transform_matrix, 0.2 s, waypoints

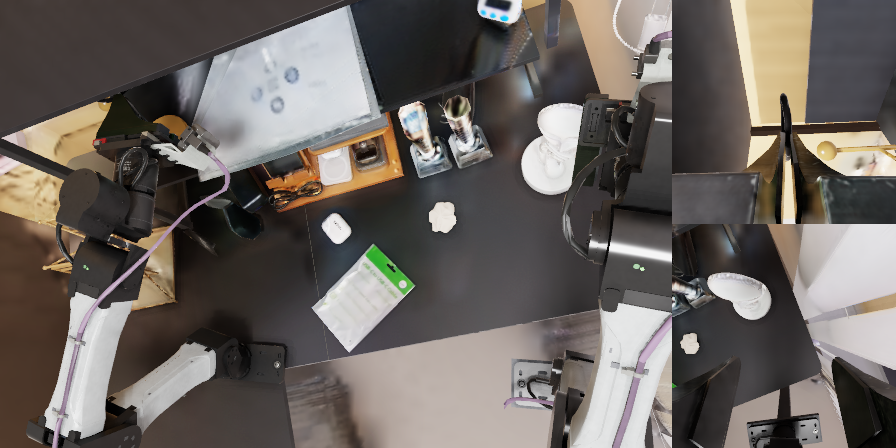R 270 -351 391, 72 -10 -68, -14 -99 0, 76. L 351 310 450, 100 7 -4, -4 0 -100, 4. Camera 20 -239 1083, 22 32 -92, 7 -95 -31
right matrix: 0.675 -0.143 0.724 0.270 -0.100 -0.990 -0.102 -0.351 0.731 -0.004 -0.683 0.391; gripper: 0.076
left matrix: 0.069 -0.044 0.997 0.351 -0.998 -0.002 0.069 0.310 -0.001 -0.999 -0.044 0.450; gripper: 0.004

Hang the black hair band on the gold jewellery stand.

right matrix: 0.676 -0.142 0.723 0.270 -0.099 -0.990 -0.101 -0.351 0.730 -0.003 -0.683 0.391
left matrix: 0.024 -0.087 0.996 0.353 -1.000 0.002 0.024 0.346 -0.004 -0.996 -0.087 0.439; gripper: 0.000
